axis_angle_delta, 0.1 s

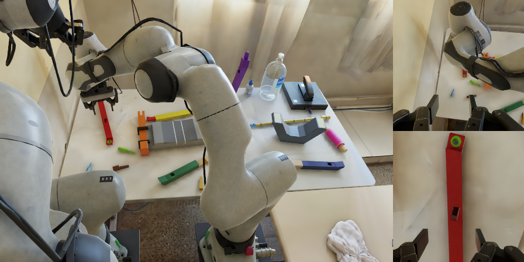R 590 231 63, -1 -1 -100, -25 97 0, 70. L 312 223 530, 42 4 -90, 9 -100 0, 48. Camera -317 -1 922, 66 -13 -74, -12 -99 7

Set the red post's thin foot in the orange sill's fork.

right position: 0.6 0.4 -2.6; rotation: 0.59 -0.81 0.00 0.9; gripper: 6.9
left position: 0.0 0.0 0.0; gripper: 4.8
